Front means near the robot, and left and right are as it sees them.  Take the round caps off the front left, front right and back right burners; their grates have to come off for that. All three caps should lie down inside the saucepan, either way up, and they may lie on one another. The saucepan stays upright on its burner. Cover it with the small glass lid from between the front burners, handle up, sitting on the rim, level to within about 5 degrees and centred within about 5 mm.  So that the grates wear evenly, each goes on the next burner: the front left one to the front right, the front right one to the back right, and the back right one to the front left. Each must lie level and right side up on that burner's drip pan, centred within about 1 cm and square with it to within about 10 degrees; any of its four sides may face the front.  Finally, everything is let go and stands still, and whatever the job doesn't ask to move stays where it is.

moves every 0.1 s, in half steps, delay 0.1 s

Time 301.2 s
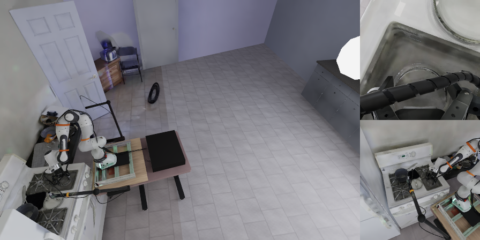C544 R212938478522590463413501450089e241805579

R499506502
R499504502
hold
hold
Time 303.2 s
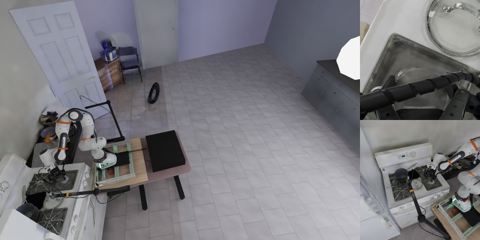C544 R209916469517594470416498446083e248801579

R464368387506508499490
R456390371508506498490
R448420354510506500490
R438442346513506501490
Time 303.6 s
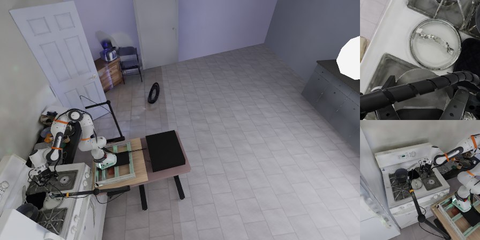C544 R204902450516594470415498447083e245799567

R431460352515506503490
R442466390513506503490
R442464400511504504490
R456468432508504500490
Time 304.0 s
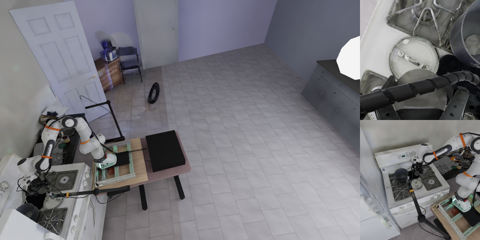C544 R196899430512596475416496446083e241797547

R452472415507506496490
R447474395509506494490
R442478372511506493490
R440488356512506491490
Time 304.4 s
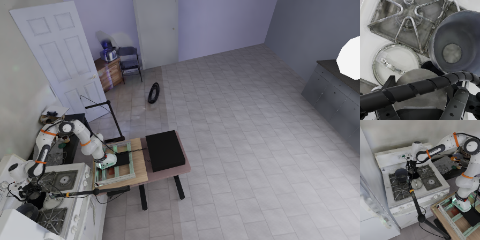C544 R188893414506597477416493446083e236802533

R440516366512506489490
R438544381509506486490
R443564415509506484490
R450574442509508484490
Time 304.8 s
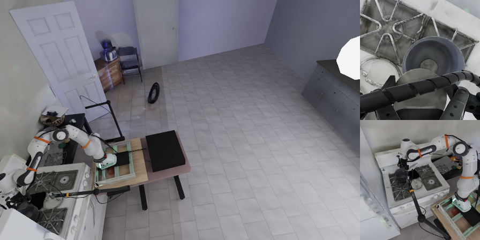C544 R182892396505598479416493446083e228812520

R461568466507508484490
R471560482507508486490
R481548496507506488490
R487540505508506490490
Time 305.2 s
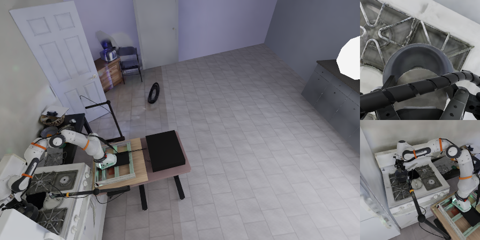C544 R177898389507597478416494447083e223821513

R493534512510506490490
R497532515510506490490
R498532519510506490490
R500534518508504492490
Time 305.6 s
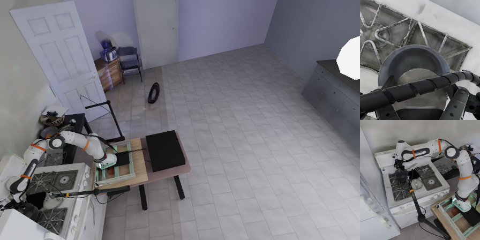C544 R176898388508597478415495447083e222823511

R501536520508504492490
R501536522508504492490
R500532518508504492490
R498520511504504493490
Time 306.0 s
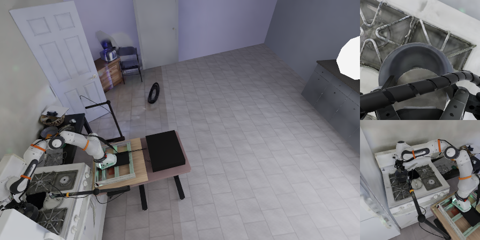C544 R176901390510598481415498448083e222824511

R499508504
hold
R502494500
R504494499
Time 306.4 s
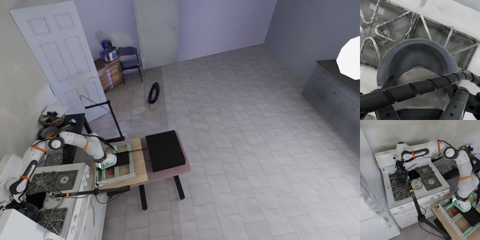C544 R175903391511598482414500449083e221826511

R506494499
R506496501
R504496501
R502498501
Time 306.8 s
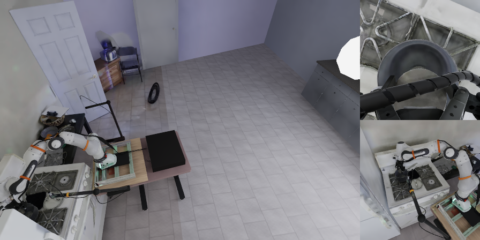C544 R176903390511598482414500449083e221826510

hold
hold
hold
Re501496504
R503500503e501496504
Re501496504
Re501496504
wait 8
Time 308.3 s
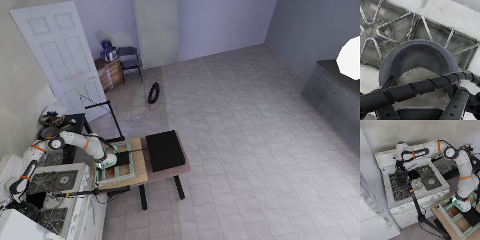C544 R176903391511598482414501449083e221825511

hold
hold
hold
Re480520511
Re461540519
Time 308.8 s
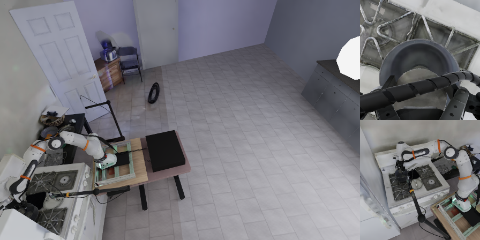C544 R177902391511598482414500448083e219827512

R497502497e444564525
R493508496e437584523
R490514492
R488512491
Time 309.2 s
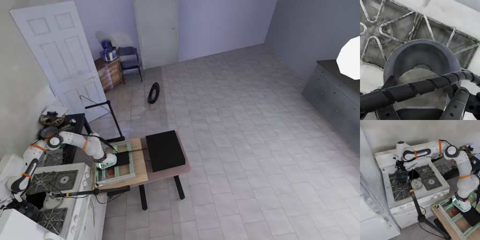C544 R177903391511598482415500448083e214832515

R488506493
R493494496
R498484499
R500482500503500505490
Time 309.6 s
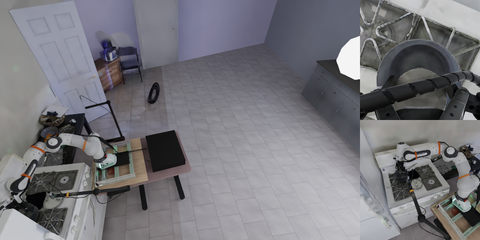C544 R176903390513597481414501449083e211837515

R500488502503500505490
R499496502
R497502505
R496502507
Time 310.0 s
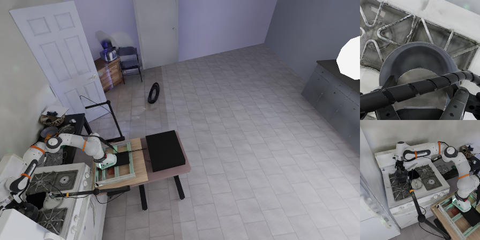C544 R177902390512597481414501449083e212837515

R496502507
R496500507
R497500505
R499500504
hold
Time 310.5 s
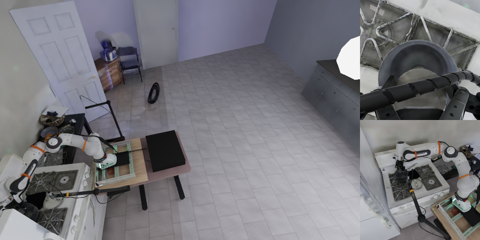C544 R176902391511598482414500449083e212836515

R504502501
R504502501
R504502501
hold
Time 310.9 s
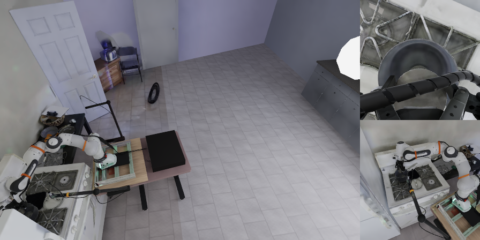C544 R176902391510598483414500449083e212836515

R504520499
R504538501
R504558499
R503568497
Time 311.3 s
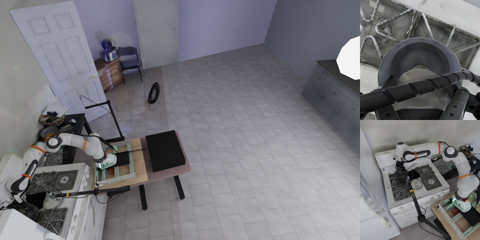C544 R176908392510598485414501449083e212837515

R503568495
R504562491493500497490
R502556489493500497490
R501550487491500498490
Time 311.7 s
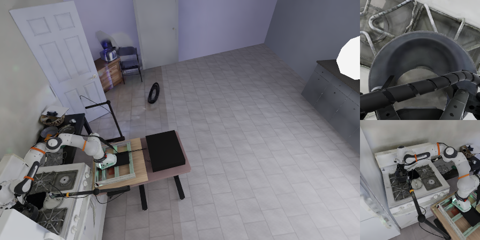C544 R177915393511598485414502449083e211838515

R499548486492500500490
R499546486492500500490
R500542484494500499490
R500536484494500499490
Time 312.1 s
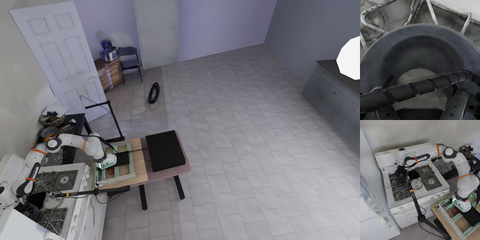C544 R176922393511598485414501449083e210841516

R502528481494500499490
R502522481494500499490
R502516481494500499514
R504512481494500499500
